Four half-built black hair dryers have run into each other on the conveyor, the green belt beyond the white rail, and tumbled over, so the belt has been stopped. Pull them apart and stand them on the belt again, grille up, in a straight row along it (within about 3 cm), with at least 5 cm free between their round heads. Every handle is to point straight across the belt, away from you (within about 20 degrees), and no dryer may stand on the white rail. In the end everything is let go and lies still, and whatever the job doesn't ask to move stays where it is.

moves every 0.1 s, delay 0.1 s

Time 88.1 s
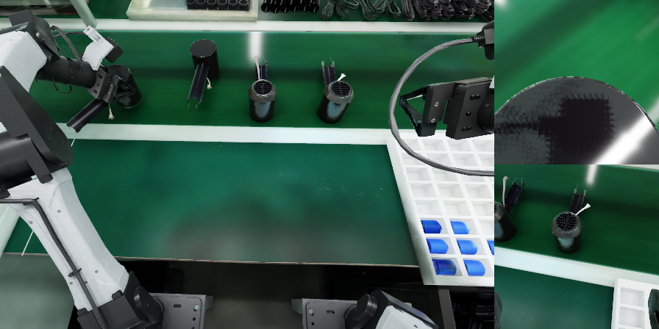C562 R569573318485561578598500519098 L415625372541577549576501435074

L501505499
L501499501
hold
hold
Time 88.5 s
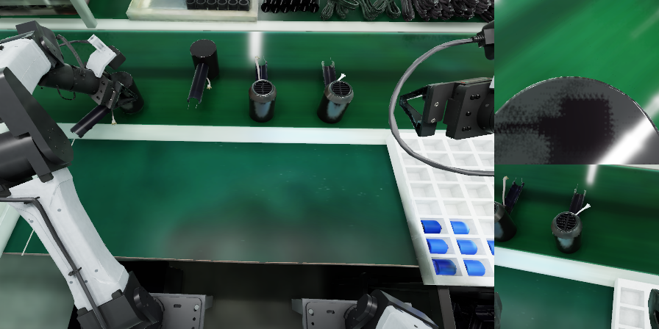C562 R569573318485561578598500519098 L415627372542577548576500434074

hold
L500499501500500500525
L500499501500500500525
L500499501500500500521
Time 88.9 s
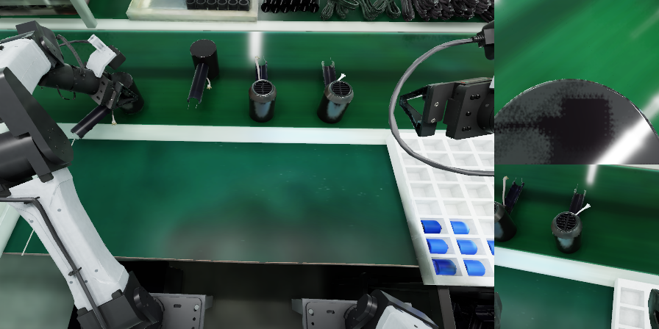C562 R569573318485561578598500519098 L415627372542577548575500434097

hold
L491492495500498501500
L482484488
L476474482501498502500
L471463481504498503500
